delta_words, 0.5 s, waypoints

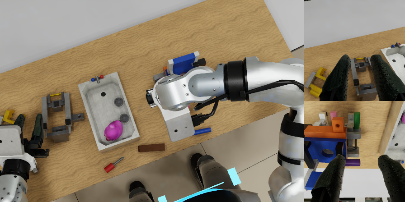R 26 764 221, -6 96 26, -94 3 -33, 44. L -251 764 165, -2 43 90, 100 -1 2, 26. Camera 951, 0 97 26, 100 0 0

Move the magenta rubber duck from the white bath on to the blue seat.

R left 91 down 54 near 36 tipaway 5 tipleft 3 close 1 L right 0 open 1
